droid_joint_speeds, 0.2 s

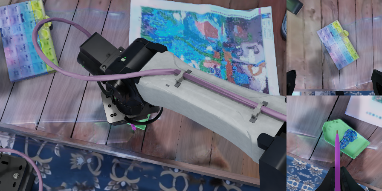R joints 62 116 86 -60 0 35, 176 27 83, 1 1 -100, 47 -88 -1, 6. L joints 13 75 91 -80 6 10, 276 353 317, 45 -1 -89, 1 -100 2, 90. Camera -5 5 717, 34 0 -94, 21 -97 8

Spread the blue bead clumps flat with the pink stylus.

[-0.01, -0.02, -0.01, 0.01, -0.01, 0.01, 1.00, 0.00, 0.00, 0.00, 0.00, 0.00, 0.00, 0.00]
